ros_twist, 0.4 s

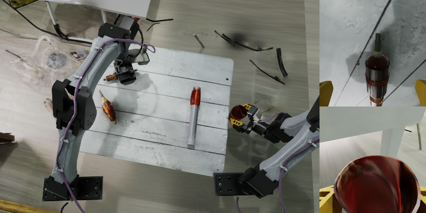R 288 -358 -94, 63 72 -29, 76 -65 4, 65. L 447 126 53, 4 4 -100, -95 -31 -5, 92. Camera 60 6 874, 27 -2 -96, -3 -100 1

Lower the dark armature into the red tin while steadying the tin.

right_twist: {linear: {x: -0.017, y: -0.027, z: 0.127}, angular: {x: -0.07, y: 0.01, z: -0.01}}
right_gripper: {position: 0.024}
left_twist: {linear: {x: -0.002, y: 0.002, z: -0.066}, angular: {x: 0.05, y: 0.11, z: 0.01}}
left_gripper: {position: 0.093}
